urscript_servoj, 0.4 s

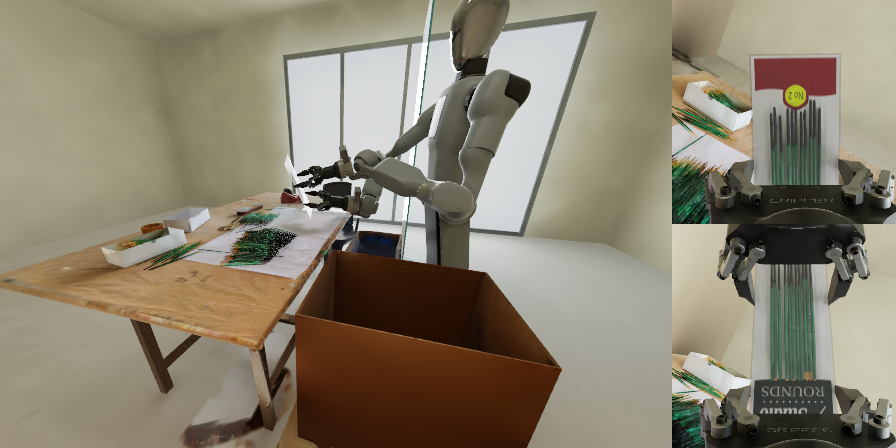R joints -16 77 -75 72 36 9 72, 635 45 159, 98 15 16, 7 -90 42, 79. L joints 49 -70 4 -103 -57 10 -49, 664 86 243, 97 -4 -24, 7 -90 42, 80. Camera 455 953 362, 4 -94 -34, -100 -5 0
servoj([-0.2879, 1.3493, -1.3004, 1.2528, 0.6365, 0.1582, 1.2651]) # right
rq_move(56) # right
servoj([0.8472, -1.2255, 0.0751, -1.7984, -0.9972, 0.1706, -0.8474]) # left
rq_move(56) # left

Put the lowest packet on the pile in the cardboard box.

servoj([-0.3250, 1.3347, -1.2708, 1.2597, 0.5917, 0.1513, 1.2548]) # right
rq_move(0) # right
servoj([0.8445, -1.2259, 0.0746, -1.7972, -0.9972, 0.1712, -0.8482]) # left
rq_move(92) # left
